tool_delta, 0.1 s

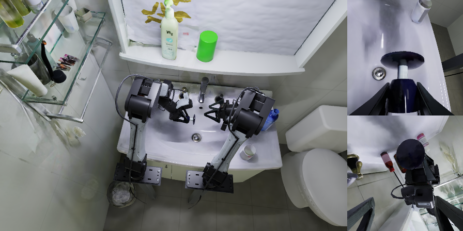R 189 828 478, -87 45 23, -43 -44 -79, 79. L 81 895 468, 74 60 -30, -8 -36 -93, 34. Camera 1031, 1 88 48, 100 -2 0

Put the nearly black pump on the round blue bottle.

R500502500499499502501 L549485493501539538466
